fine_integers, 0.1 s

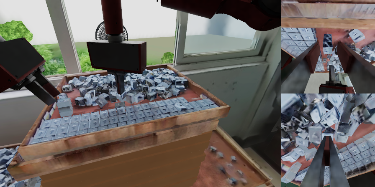R 470 -29 24, 0 0 -100, -56 -83 0, 0. L 442 159 47, 1 -41 -91, 100 5 -1, 33. Base. Head -14 30. Camera 85 -11 223, 85 -18 -49, -22 -97 -2
46992,-2872,2425,30015,-9244,48,0,44195,15887,4657,19376,20308,-4263,3333,0,0,0,-2446,5214

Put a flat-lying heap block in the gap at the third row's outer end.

46864,-2838,2854,29985,-9269,-38,0,44177,16219,5358,19393,20296,-4268,3279,-3,-4,-3,-2435,5206
